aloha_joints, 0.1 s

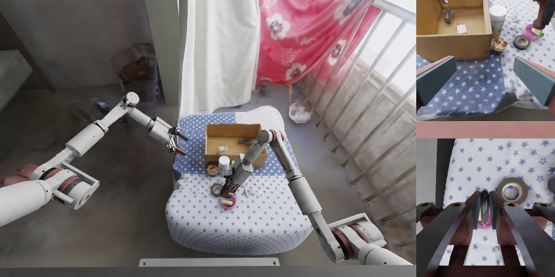R joints 130 -91 -108 -63 36 104 -68, 495 -65 76, -17 39 -90, 98 4 -17, 12. L joints -133 -88 121 -49 -67 76 80, 691 99 135, -7 -71 -70, -100 9 1, 78. Torso joints 353. Base. Camera 115 0 848, 66 0 -75, -1 -100 0
[-2.322, -1.540, 2.117, -0.848, -1.165, 1.335, 1.398, 0.99, 2.270, -1.596, -1.878, -1.104, 0.634, 1.815, -1.183, 0.16, 0.353, 0.000, 0.000, 0.000]

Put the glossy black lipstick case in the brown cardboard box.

[-2.322, -1.540, 2.117, -0.848, -1.165, 1.335, 1.398, 0.99, 2.283, -1.601, -1.872, -1.135, 0.638, 1.848, -1.163, 0.12, 0.353, 0.000, 0.000, 0.000]
